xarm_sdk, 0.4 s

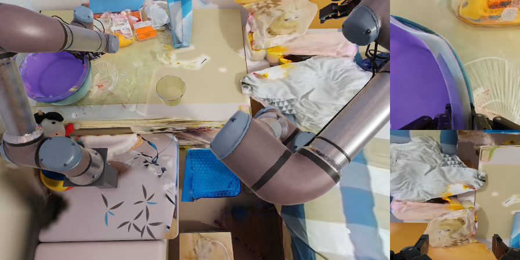R 366 -486 612, 47 -2 -88, 1 100 -1, 87. L 571 517 140, -6 33 -94, 23 -91 -34, 25. Camera -234 -23 1217, 36 -1 -93, -2 -100 1
right.set_servo_cartesian([365.6, -485.9, 612.1, -179.1, 27.9, 180.0])
right.set_gripper_position(847)
left.set_servo_cartesian([570.9, 517.1, 139.8, -160.3, -1.1, 13.7])
left.set_gripper_position(242)

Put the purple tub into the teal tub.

right.set_gripper_position(848)
left.set_servo_cartesian([570.1, 516.1, 132.5, -160.3, -0.9, 13.7])
left.set_gripper_position(0)
